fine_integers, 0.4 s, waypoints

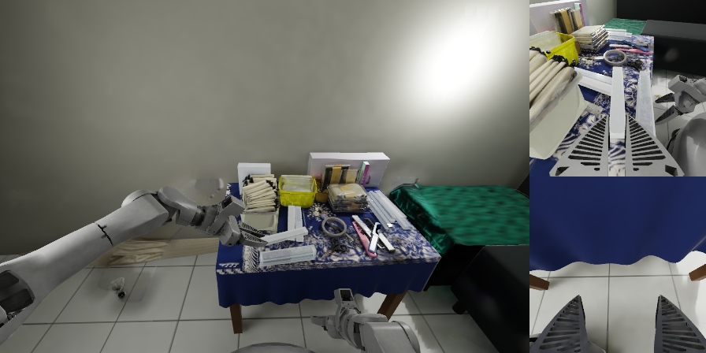R 417 -217 -217, 49 2 -87, 0 -100 -3, 119. L 544 27 62, 22 -73 -65, -95 -31 2, 27. Base. Camera 41 26 633, 85 -1 -53, -2 -100 0
41661,-21673,-21734,-30141,121,-7816,11906,54371,2734,6223,20019,-14502,9065,2652,0,0,0

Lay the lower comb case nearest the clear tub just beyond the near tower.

41623,-21678,-21777,-30146,122,-7802,11906,54350,4372,6305,18217,-16105,8295,1947,-18,-43,2
